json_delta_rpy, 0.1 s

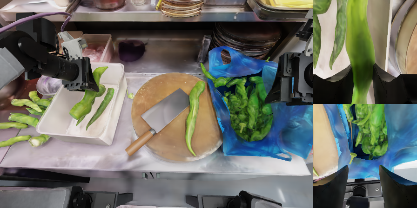R 254 -302 277, 48 -5 -87, -10 -100 0, 50. L 354 240 189, 50 -22 -84, -6 -97 22, 25. Camera 53 -6 564, 53 4 -84, 3 -100 -2

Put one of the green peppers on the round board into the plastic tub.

{"right": {"grip": 0.58}, "left": {"position": {"x": 0.9, "y": -0.8, "z": -7.7}, "rotation": {"roll": 0.1, "pitch": -0.1, "yaw": 0.1}, "grip": 0.00}}
